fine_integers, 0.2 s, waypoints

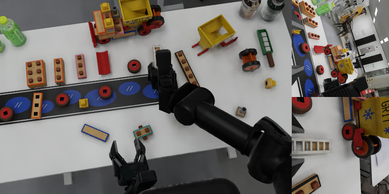R 595 -74 37, 77 -5 -64, -7 -100 0, 45. L 310 86 162, 98 8 -17, 2 -95 -31, 63. Camera 140 51 1113, 30 -5 -95, -16 -99 0
59534,-7356,3697,28162,-956,13304,4463,31010,8610,16150,-22099,2692,-18390,6305

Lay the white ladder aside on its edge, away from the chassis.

59998,-7358,2971,28141,-948,13281,4558,31011,8618,16141,-22103,2704,-18394,6345
